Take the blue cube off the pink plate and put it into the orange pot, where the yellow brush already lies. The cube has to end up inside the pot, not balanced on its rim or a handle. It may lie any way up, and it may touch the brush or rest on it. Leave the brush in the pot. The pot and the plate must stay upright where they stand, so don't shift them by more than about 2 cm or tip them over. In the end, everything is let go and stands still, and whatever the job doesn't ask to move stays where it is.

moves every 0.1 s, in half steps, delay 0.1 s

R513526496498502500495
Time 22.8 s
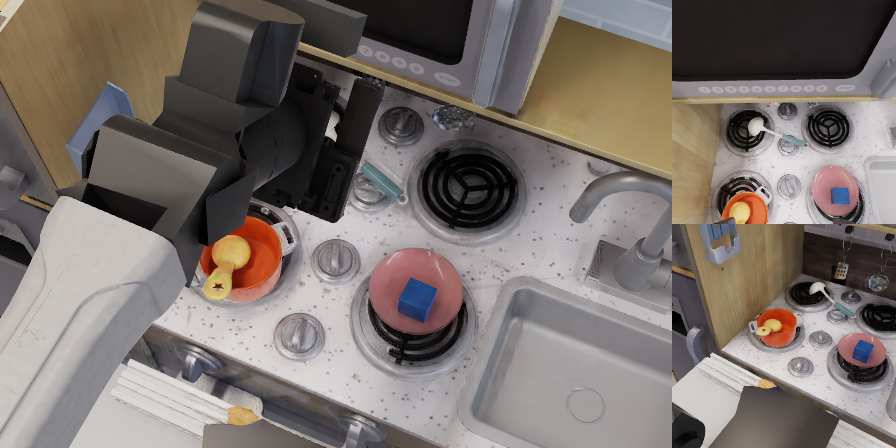C562 R494659344528568567591501460075

R527554492496504499495
R532572488494502501500
R535596479490504503495
R535602481489502505494
R535604485490500503500
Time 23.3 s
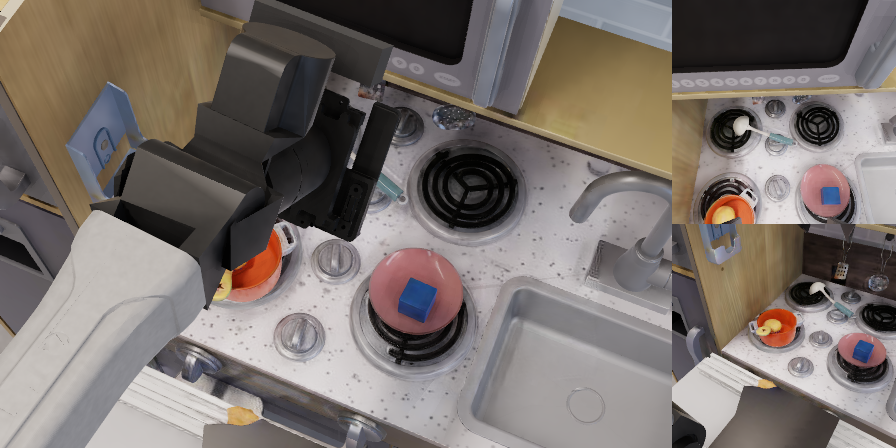C562 R500667342532569565590500456061

R526582490492498503500
R525588494492498503493
R527598492491498505494
R535616485487500506500
R525602483487500508500
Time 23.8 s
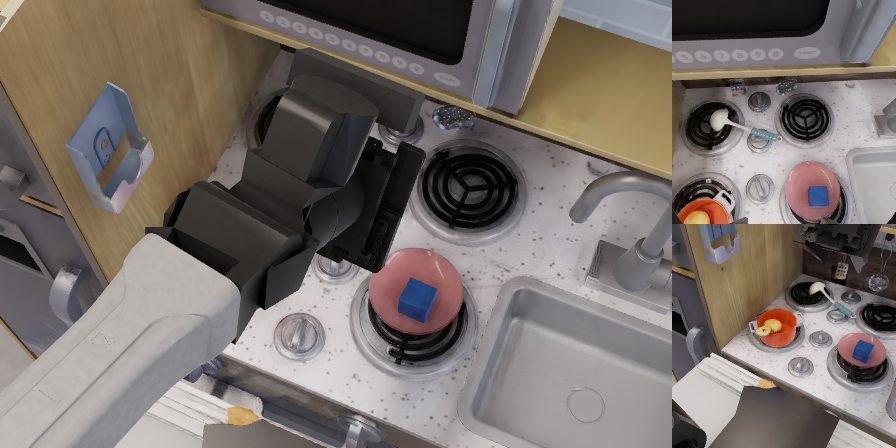C562 R507679340534570563589498454058

R522598485489500506500
R524596487491500505500
R529606484489500505500
R521598481489500506500
R515588482491498507500
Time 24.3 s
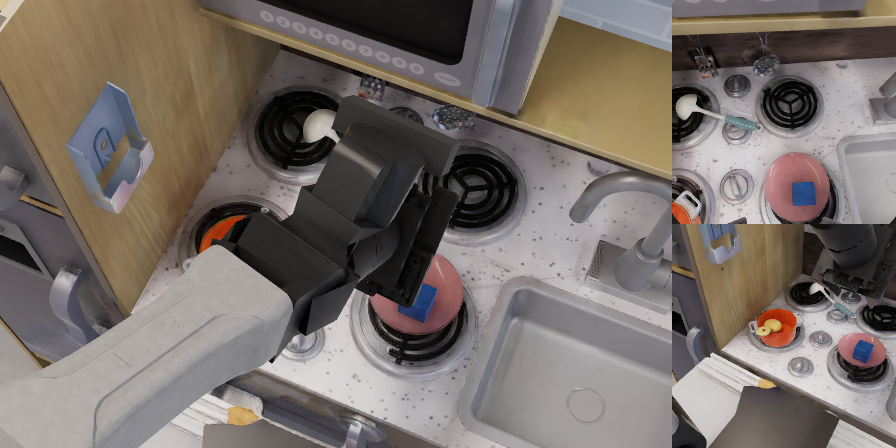C562 R513691339535572560587497452057

R512574486493498505500
R510572487493498505500
R505572482491498507500
R499568482491498509500
R495564479491498509500
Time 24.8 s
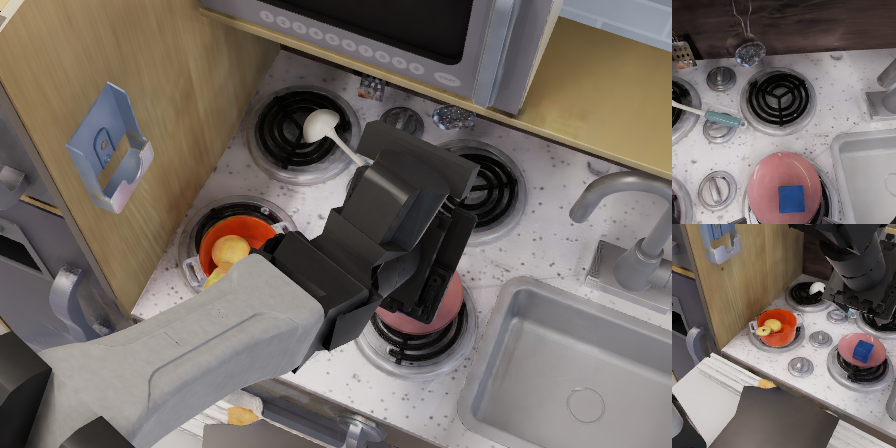C562 R518698339536572559587496451057

R493562479491498509500
R491562478491498509500
R491564478491500509500
R489564476488500510500
R487558478488500510500
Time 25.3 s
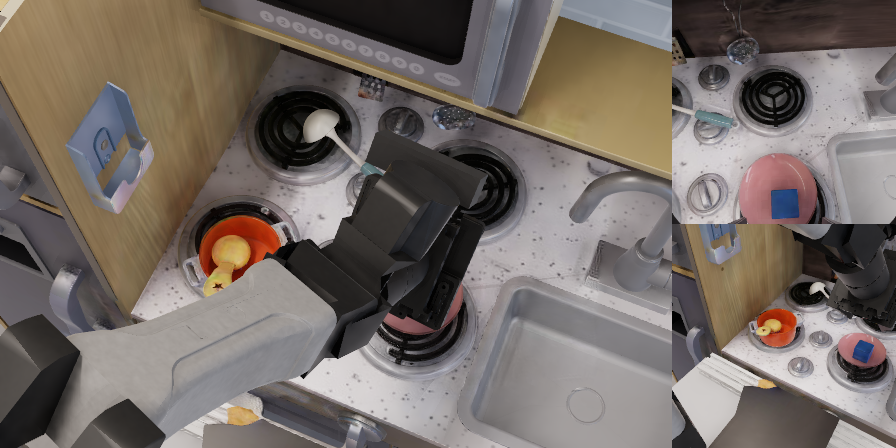C562 R520701339537571559587496451057

R485552478490498511500
R485548478491498509500
R483546477491498509500
R481548477490498511500
R479550475488500510500
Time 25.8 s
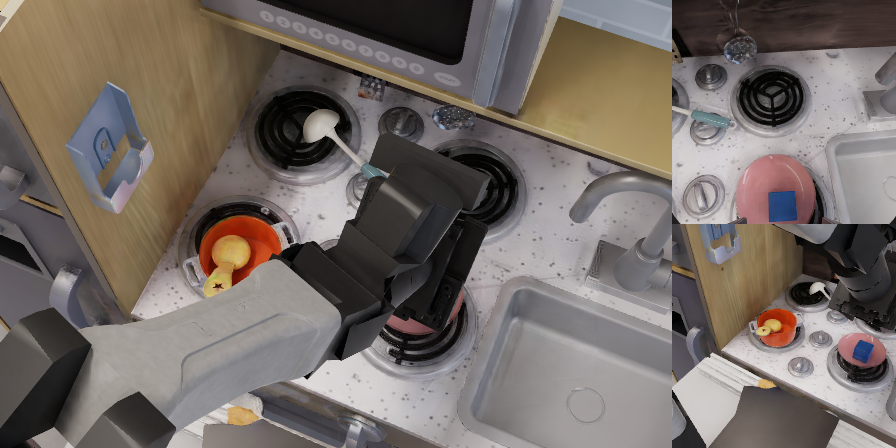C562 R520702339537571559587496451057

R483544479490500511500
R488528486493500507500
R497508495
hold
hold
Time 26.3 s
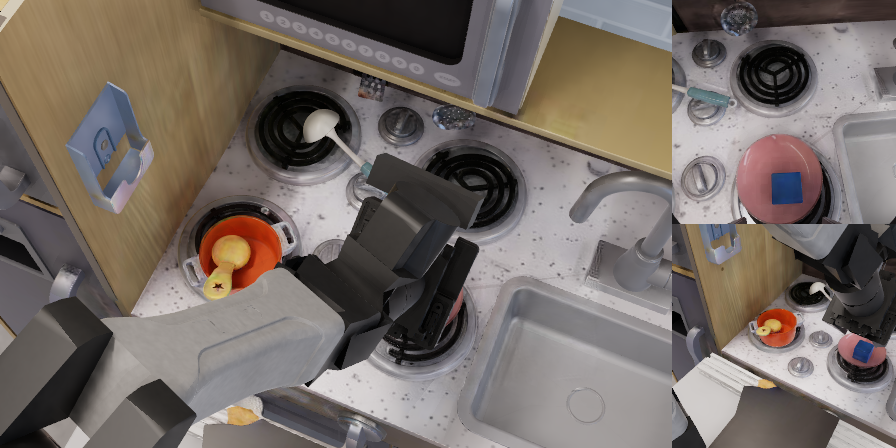C562 R518708336534576556587497451057

R507514509497498504500
R513528520493496505500
R520538527493496507500
R529524537495496503500
R529500538
R527494536505496497500
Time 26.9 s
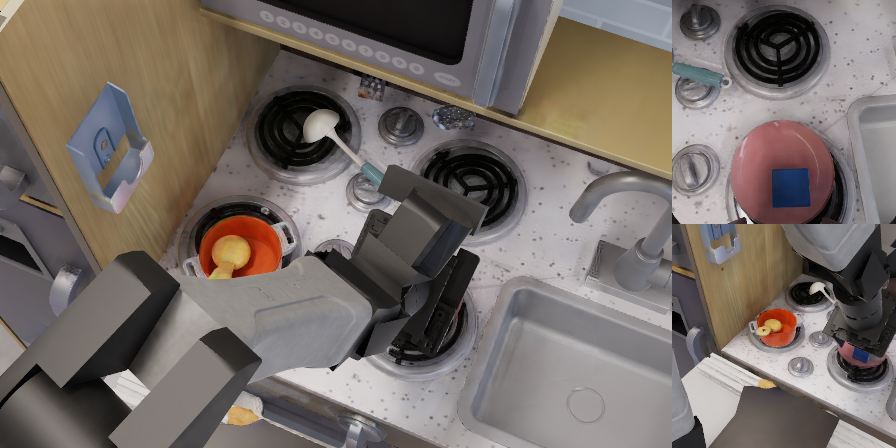C562 R518718336527582551588500453057

R524496532505496497500
R522500529
R522494529505498497500
R524490530505498495500
R526490530505498495500
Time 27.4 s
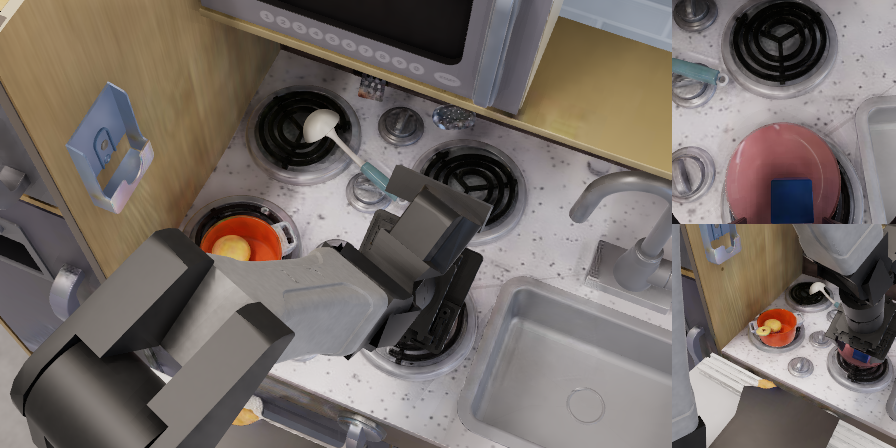C562 R519721338524584549589501454057

R522492527505498495500
R521494525505498495500
R521494525505498495500
R520488527507498495500
R520484527507500493500
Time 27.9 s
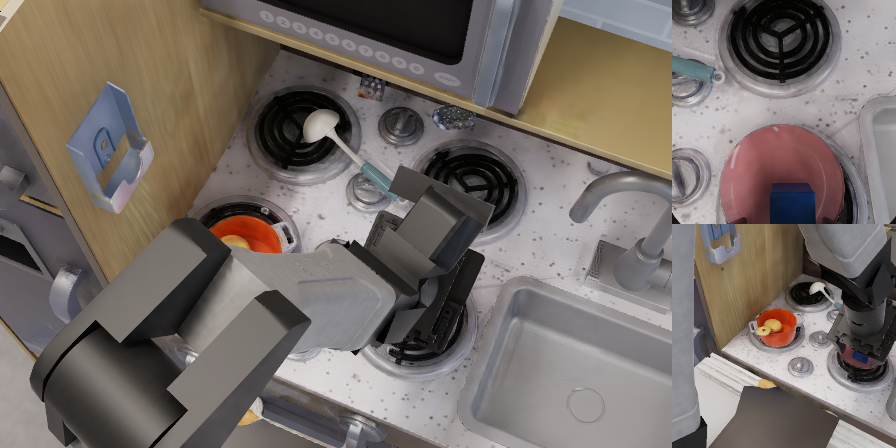C562 R519723338523584548589501455057

R521484525507500493500
R519484525507500493500
R519484523505500495500
R519486523505500495500
R515486520505500495500
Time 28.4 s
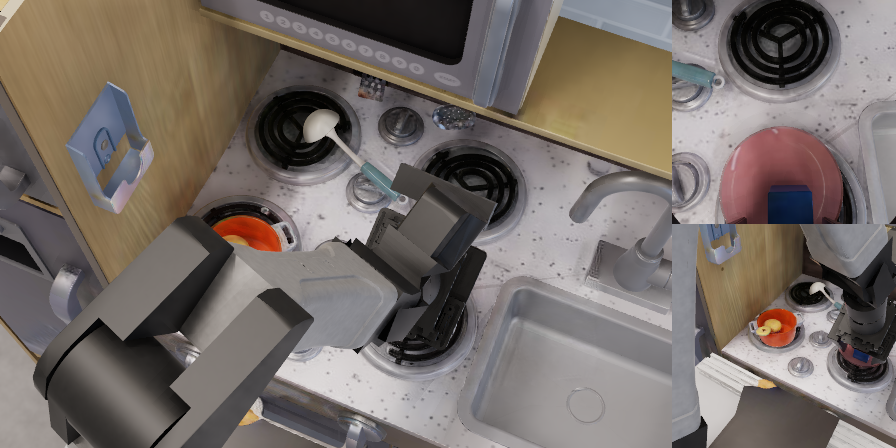C562 R521723340524584549589501455057

R510490514
R505494507
R504496503
hold
hold
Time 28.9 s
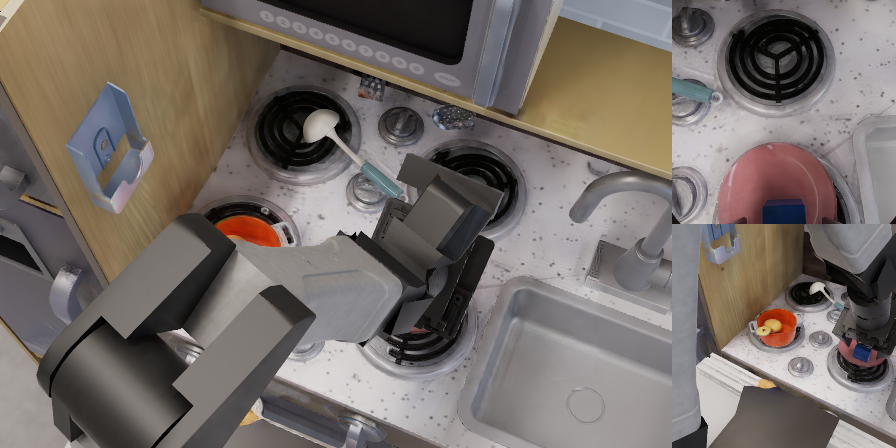C562 R522721341525582551589500455057

hold
hold
R500500498500500500460
R500500498500500500460
R500500498500500500460
R498500500500500500474
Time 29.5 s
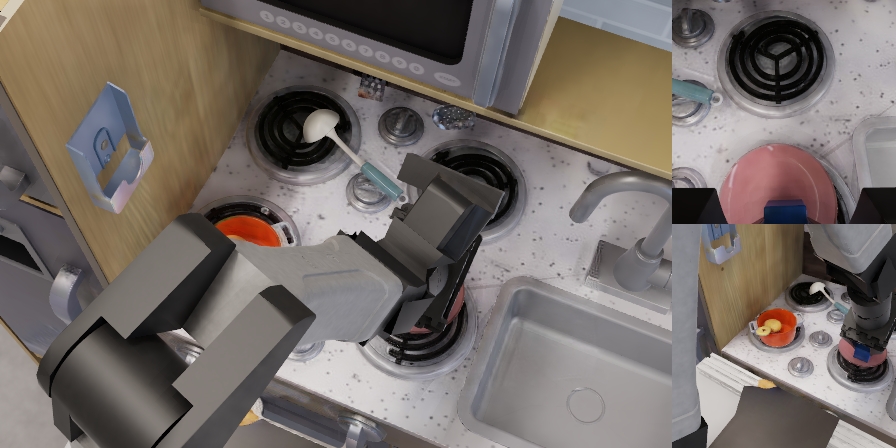C562 R522721342525582551589500455027

R498500500500500500474
R498500500500500500474
R495476495501516504490
R491454491503530507490
R481432489505544509490
R473414488505552509490
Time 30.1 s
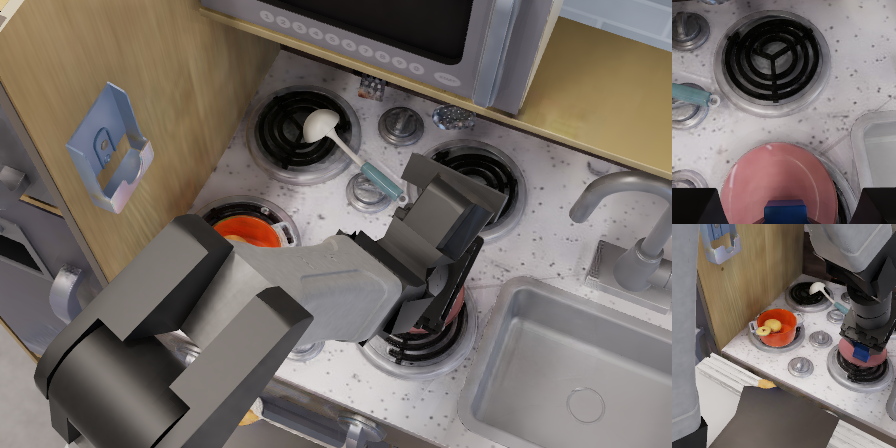C562 R522719341528582549585503447027

R459414492505558511490
R449424489504560515490
R437442487502564516490
R432452484499566518490
R427462486499566518490
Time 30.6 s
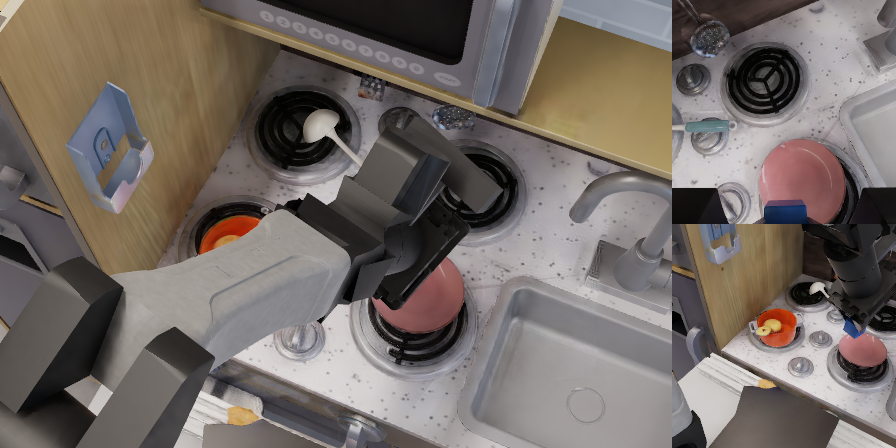C562 R513705343538582544565511425027

R427468487502568516490
R429474490502570514490
R428480492502570512490
R432486494503570510490
R434492495505570511490
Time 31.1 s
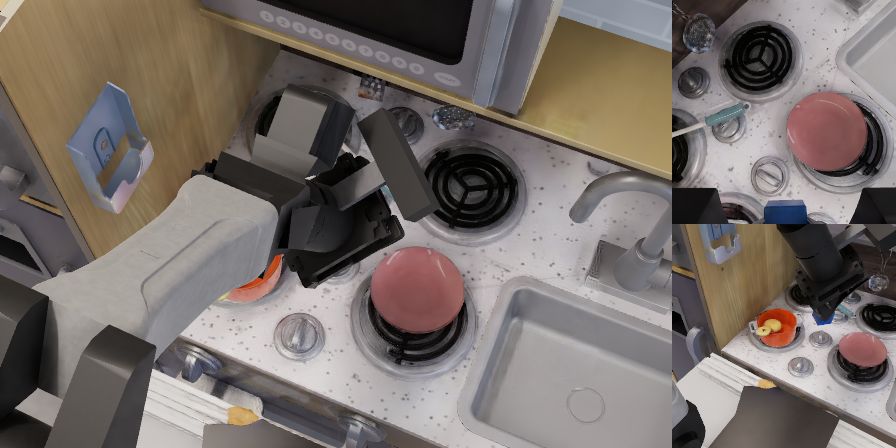C562 R500703346542585533538516409027

R440500493503568510490
R451508493501564510490
R461516490499556508490
R470522486495546505490
R476520482495536503490
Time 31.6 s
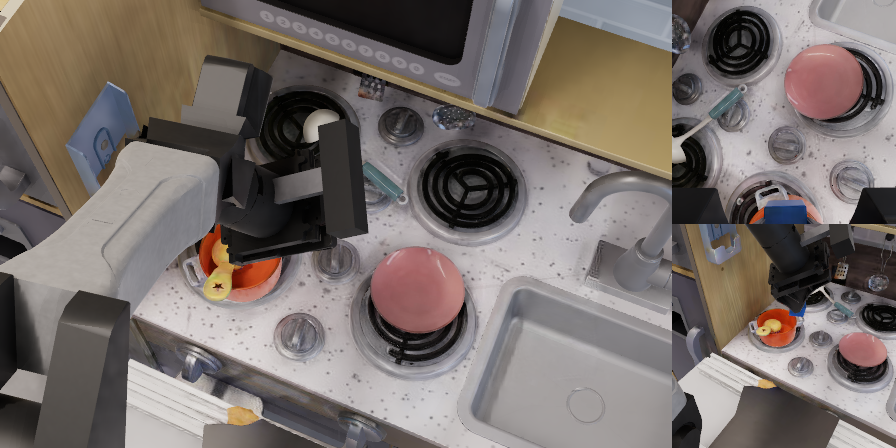C562 R488703349545586522506522403027

R482516485496528501490
R486510488496522501490
R487510490496518499490
R487510490494516499490
R487510490494514499490
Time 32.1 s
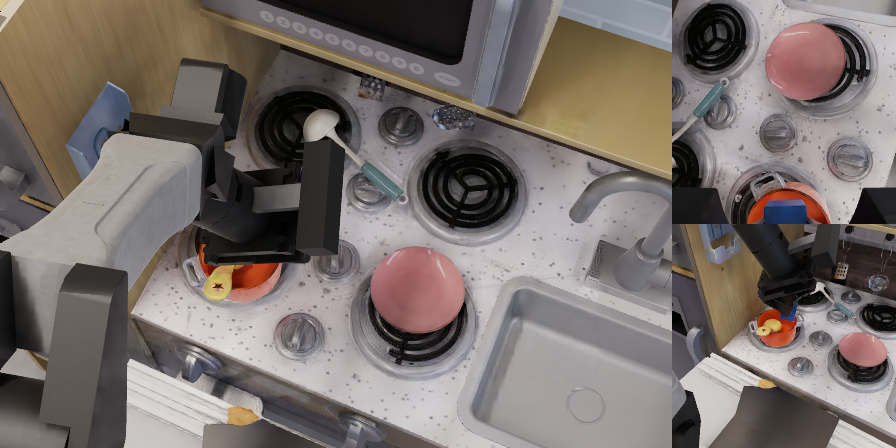C562 R484706349546587517492523403027

R489510490494512499490
R494506487494510499490
R498504486494508499490
R500502486494506497490
R500502486494504497490
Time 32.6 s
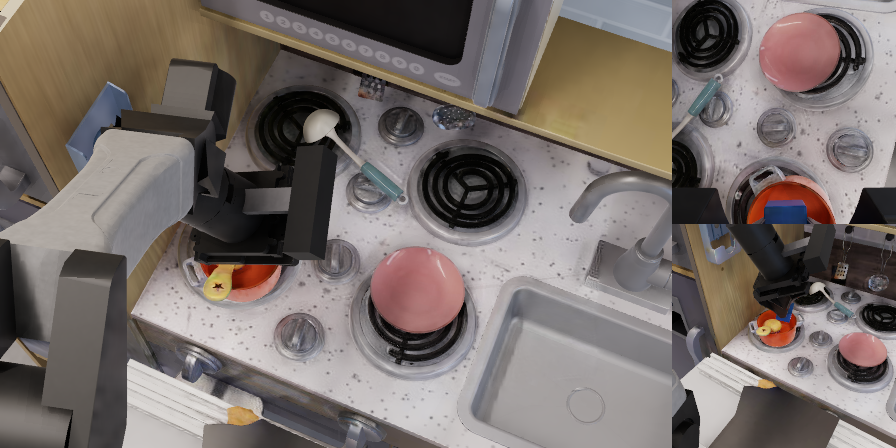C562 R483707350546588515488523403027

R500502486492504497490
R500502486492502497490
R500502488494502499490
R499500492
R499500494
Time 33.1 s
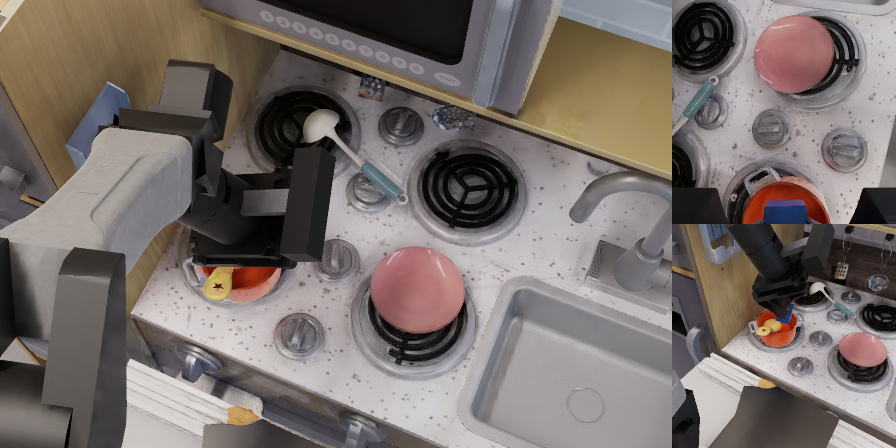C562 R483707349547588513487521403027

hold
hold
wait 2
R501502508
R500504512500500500490
R502506514
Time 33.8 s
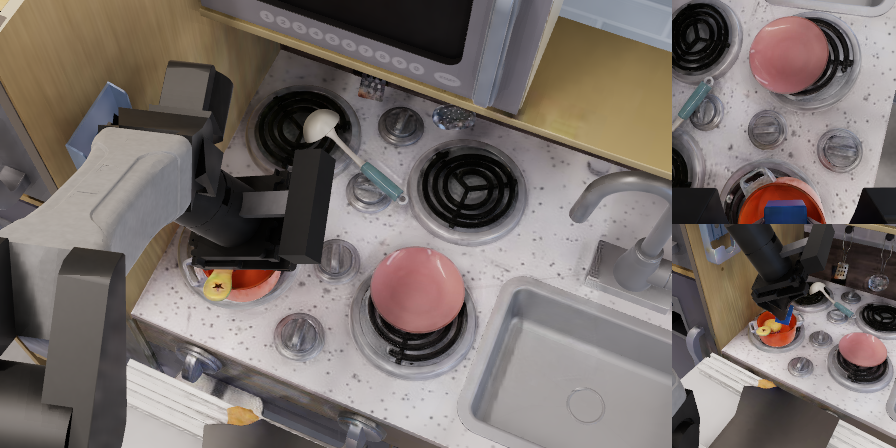C562 R483707348547588512487520403027

R500510514498500500490
R501514510496500499490
R501514508
R501516506496500501490
R501516504496502501490
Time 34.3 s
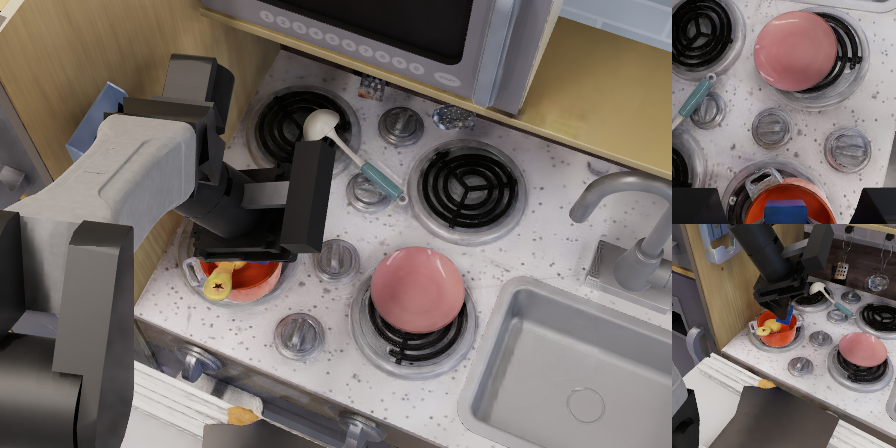C562 R483709350547588510487518402027

R501514504
R502516502496500501490
R502516500494500501490
R502516502
R500516500494500501490
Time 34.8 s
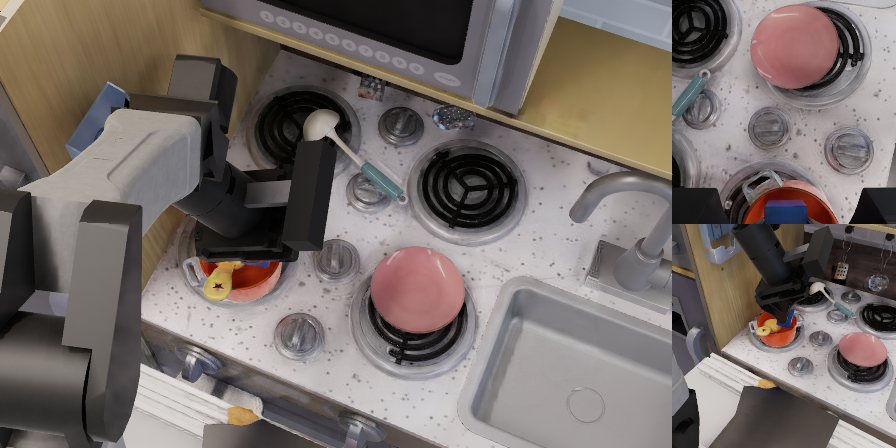C562 R483712351546588507486515402027

R500518498
R500516498
R500518498496500501490
R502520500494500501490
R502520500
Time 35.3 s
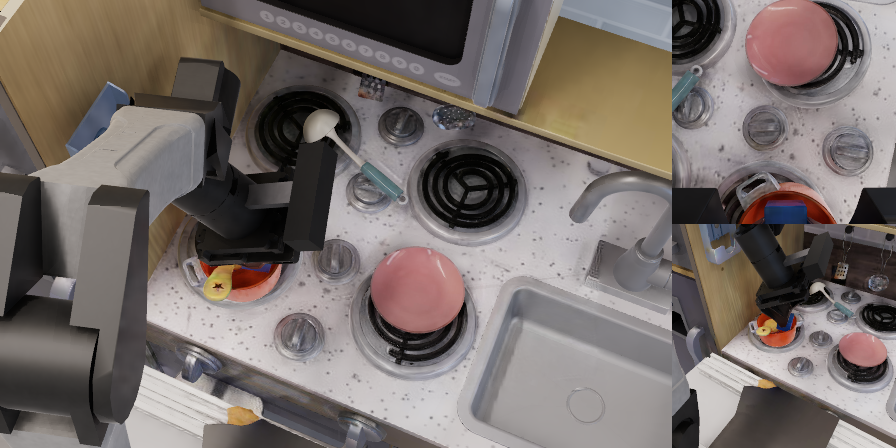C562 R483715351546589504486512402027

R502518502496500501490
R500516500496500501490
R500516502
R500518500496500501490
R500520500494500501490
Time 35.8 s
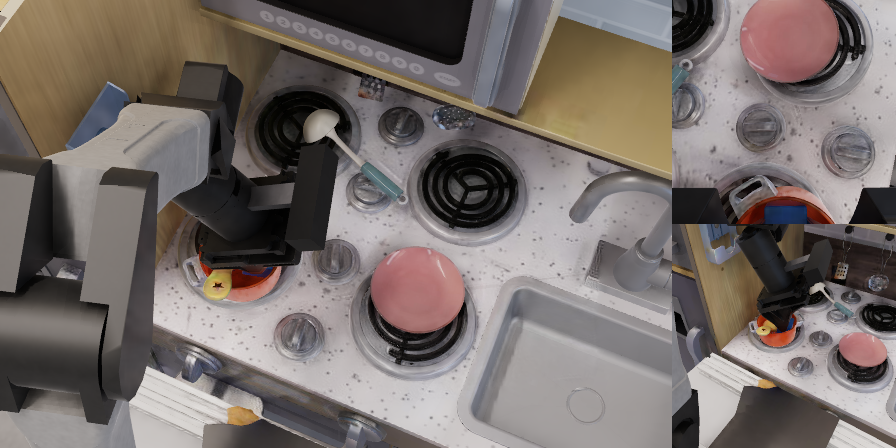C562 R483718351545589501486508401027

R502518502
R500512500
R500508498
hold
hold
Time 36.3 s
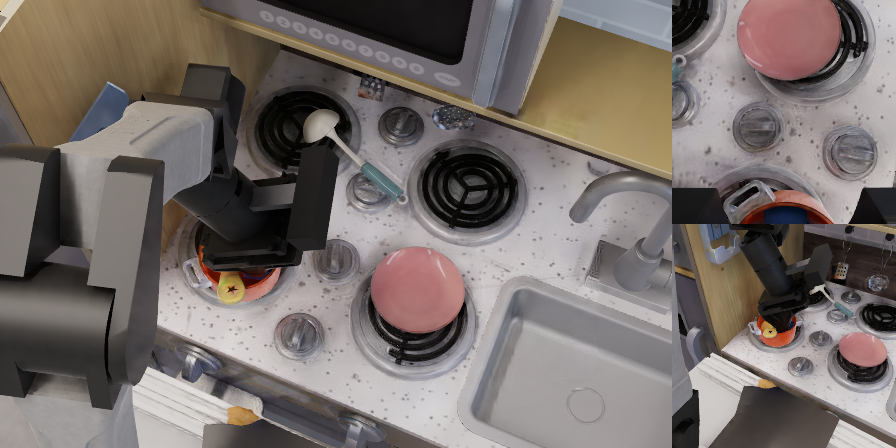C562 R483720351545589499486506401027

hold
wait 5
R500500500500500500514
R500500500500500500511
R500500500500500500511
hold
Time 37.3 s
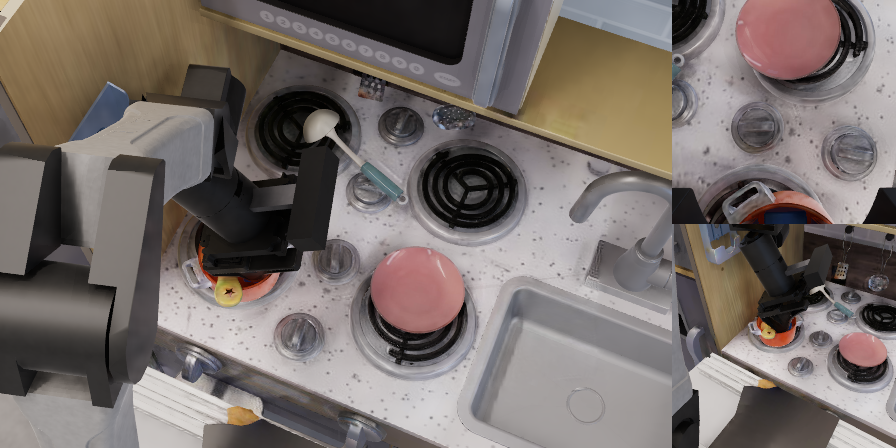C562 R483721351545589499486506401038

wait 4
R500486500506500501500
R500470500510500499500
R500442500518500499500
R498412498529500496500
R498392488535500495500
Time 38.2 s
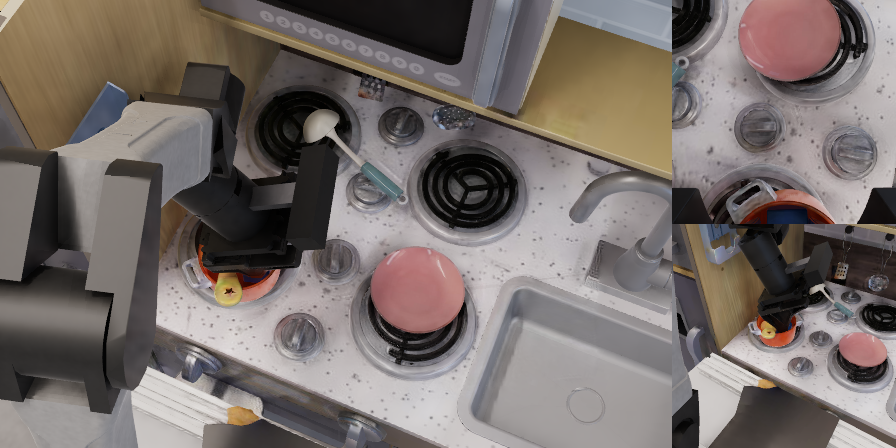C562 R483718351546589502486509401037

R497388479537500495500
R496410469531500496537
R497432463525500497537
R496464469514500498524
R497484477506500499500
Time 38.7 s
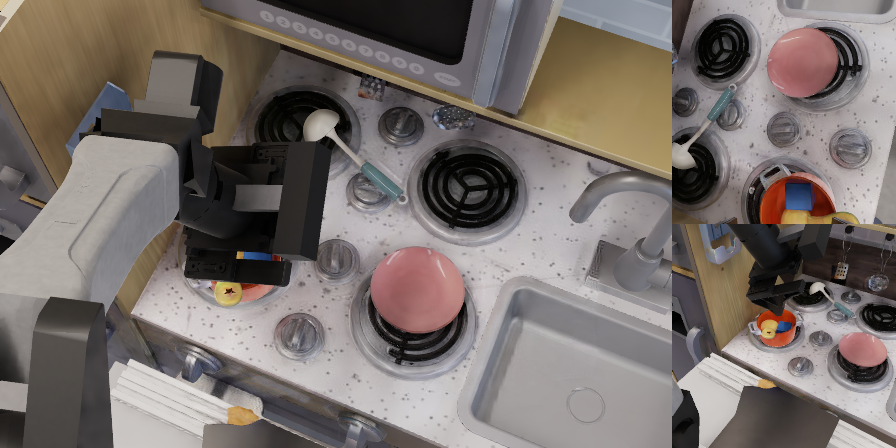C562 R483699349548585520487530405073

R498496486
R500500486
R500500486
R500500486
R499496490
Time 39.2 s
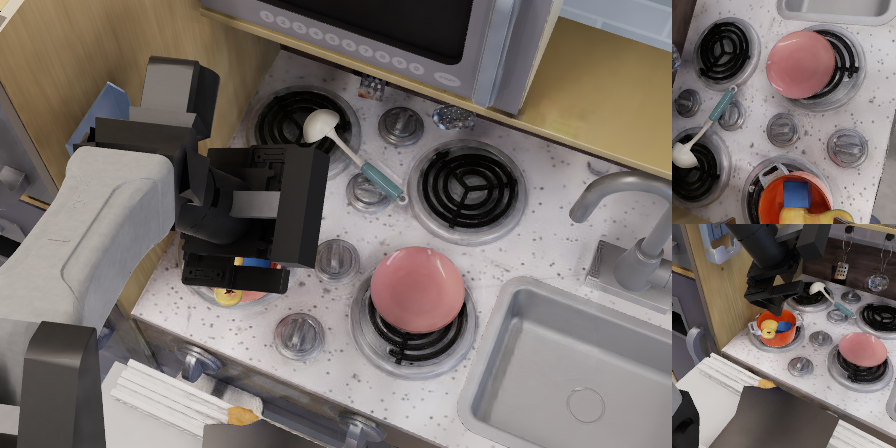C562 R483698347548585521487530406074

R500492498
R500492500
hold
hold
hold
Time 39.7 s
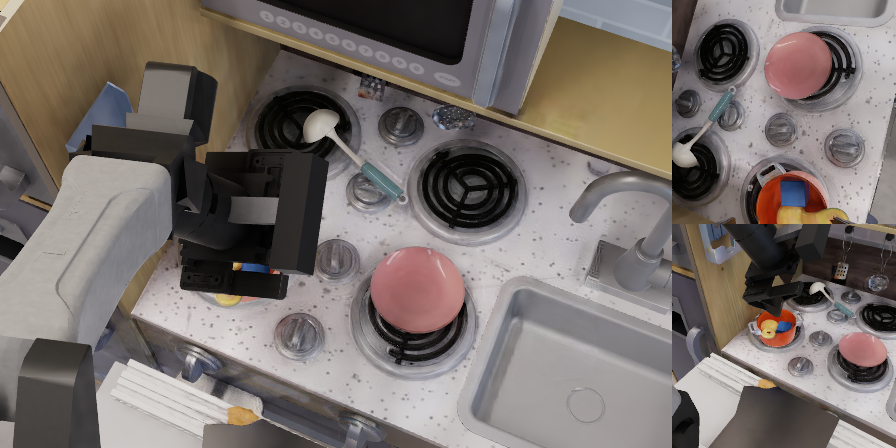C562 R483697346548585522487531406074

hold
hold
hold
hold
hold
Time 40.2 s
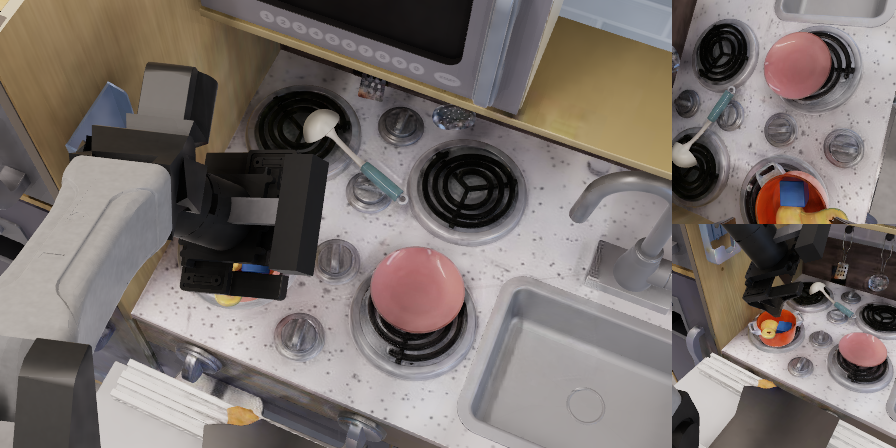C562 R483697346548585522487531406074

hold
hold
hold
hold
hold
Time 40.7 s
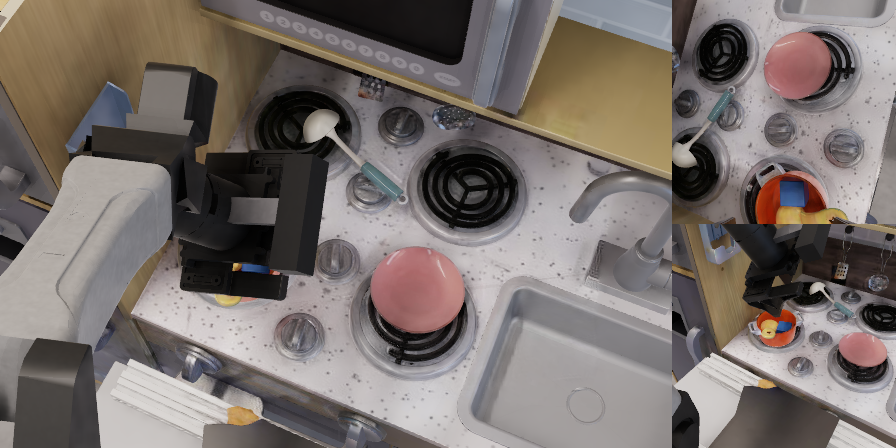C562 R483697346548585522487531406074

done
